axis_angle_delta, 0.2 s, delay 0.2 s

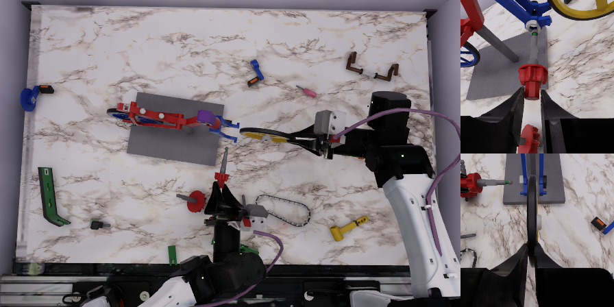R 393 -145 173, 17 93 -32, 98 -17 2, 10. L 283 13 123, 98 -3 -21, -12 -89 -43, 15. Camera 301 0 853, 8 -1 -100, 0 -100 1

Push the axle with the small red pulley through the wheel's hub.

right position: 0.0 0.0 0.0; rotation: 0.69 0.66 0.30 0.1; gripper: 0.0
left position: 0.0 0.6 -0.4; rotation: 0.88 -0.02 0.48 2.3; gripper: 0.0
